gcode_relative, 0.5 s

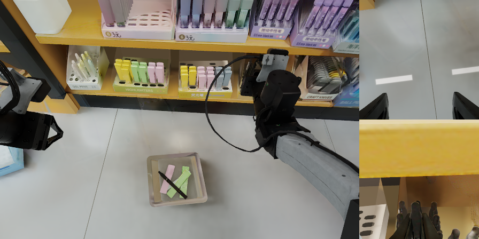R 530 -212 247, 99 -4 -13, -4 -100 1, 10. L 274 289 275, 40 -5 -91, -11 -99 1, 59. Camera 74 -18 678, 53 4 -85, 7 -100 0

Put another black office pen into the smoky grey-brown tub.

T1 G91 G1 X0.6 Y-0.1 Z0.1 A0.2 B0.2 C0.0 S3.6
T2 G91 G1 X0.0 Y0.0 Z0.0 A0.0 B0.0 C0.0 S60.0
